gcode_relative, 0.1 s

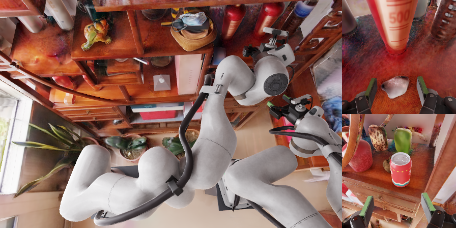R 338 -530 139, 83 30 -47, 34 -94 0, 83. L 489 -391 359, 78 -23 -59, -28 -96 0, 72. Camera -38 1 1122, 32 -1 -95, -6 -100 -1

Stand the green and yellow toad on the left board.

T1 G91 G1 X0.0 Y0.0 Z0.0 A0.0 B0.0 C0.0 S82.5
T2 G91 G1 X-18.1 Y4.5 Z5.6 A0.0 B0.0 C0.0 S72.1
